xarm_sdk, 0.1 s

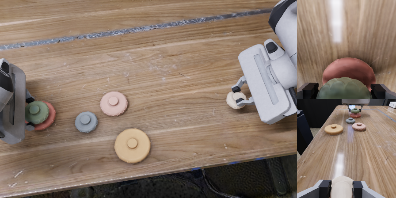R 440 -264 78, 0 74 -67, 100 -1 -1, 26. L 501 278 41, -2 -37 -93, 100 0 -2, 66. Camera 83 34 797, 47 -8 -88, -17 -99 0
right.set_servo_cartesian([440.0, -263.9, 78.3, -179.4, -47.9, 89.3])
right.set_gripper_position(282)
left.set_servo_cartesian([501.4, 278.4, 41.2, -178.8, 21.6, 90.5])
left.set_gripper_position(716)

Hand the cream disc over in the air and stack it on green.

right.set_servo_cartesian([440.1, -263.6, 78.3, -179.5, -47.9, 89.3])
right.set_gripper_position(224)
left.set_servo_cartesian([506.4, 277.4, 29.4, -179.4, 21.8, 90.2])
left.set_gripper_position(656)
